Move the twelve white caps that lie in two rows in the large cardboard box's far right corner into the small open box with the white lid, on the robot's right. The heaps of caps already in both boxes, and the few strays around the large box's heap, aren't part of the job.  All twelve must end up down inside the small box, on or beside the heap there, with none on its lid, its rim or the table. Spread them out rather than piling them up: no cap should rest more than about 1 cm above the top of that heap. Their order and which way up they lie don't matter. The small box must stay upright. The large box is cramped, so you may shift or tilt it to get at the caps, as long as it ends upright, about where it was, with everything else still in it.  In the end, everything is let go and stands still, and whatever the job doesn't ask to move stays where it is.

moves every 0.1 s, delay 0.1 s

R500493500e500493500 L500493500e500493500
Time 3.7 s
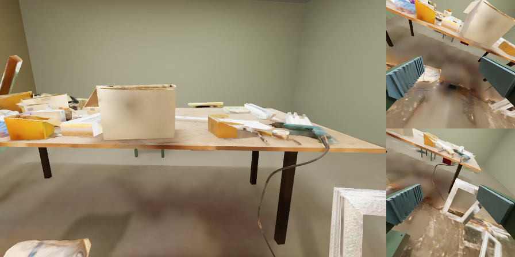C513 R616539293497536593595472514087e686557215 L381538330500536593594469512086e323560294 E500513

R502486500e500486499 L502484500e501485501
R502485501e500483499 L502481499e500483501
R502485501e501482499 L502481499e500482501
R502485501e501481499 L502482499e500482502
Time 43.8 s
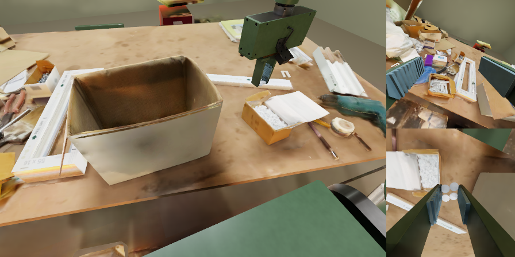C549 R548573354501600500413500452025e629510346 L359527275467536587584469545086e318549220 E479549

R539541498
R533543500
R522538501
R514532503
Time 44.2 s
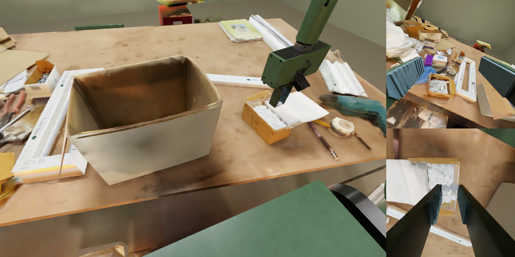C549 R564591354500600500412500452025e645520341 L360527275467536587584469545086e318549220 E479549

R508525503
R505520501
R502513500
R501508501
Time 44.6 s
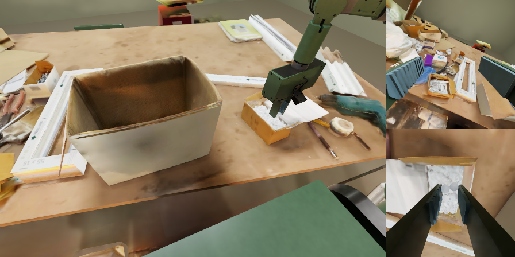C549 R567601355500600500412500452025e648525341 L359527275467536587584469545086e318549220 E479549

R501503501
hold
hold
hold
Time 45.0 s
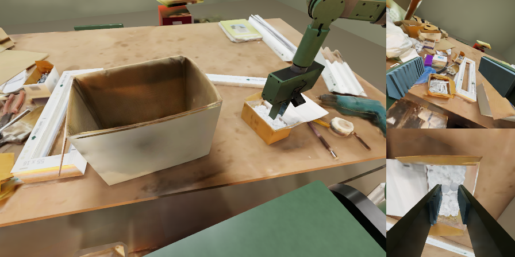C549 R567603355500600500412500452025e649526341 L359527275467536587584469545086e318549220 E479549

R500504500
R501508500
R502513500
R502516500
R502514500
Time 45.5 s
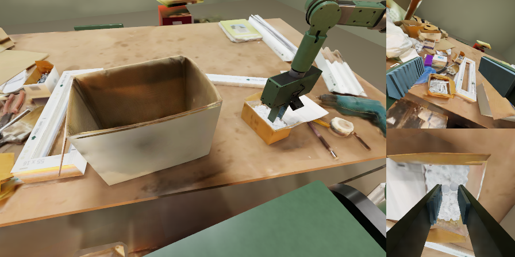C549 R567607355500600500412500452025e649527341 L359527275467536587584469545086e318549220 E479549

R502511500
R501507499
R501504499
R500501500
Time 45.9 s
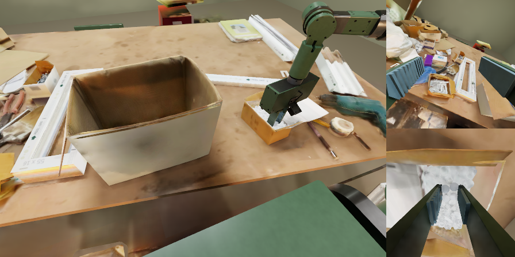C549 R568611355500600500412500452025e650529341 L359527275467536587584469545086e318549220 E479549

hold
hold
hold
R500500500500500500510
R500500500500500500510
